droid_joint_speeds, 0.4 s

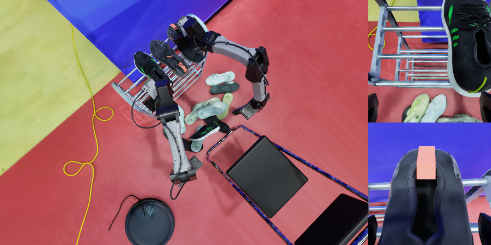R joints 12 124 107 -24 10 9, 596 -217 578, 76 -2 -65, -3 -100 0, 97. L joints -30 104 104 -53 -20 -25, 431 122 664, 66 1 -75, 2 -100 0, 98. Camera 193 150 1432, 4 -4 -100, -70 -72 0

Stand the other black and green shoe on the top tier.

[0.00, -0.01, 0.01, -0.02, 0.00, 0.00, 0.00, 0.00, 0.00, 0.00, 0.00, 0.00, 0.00, 0.00]
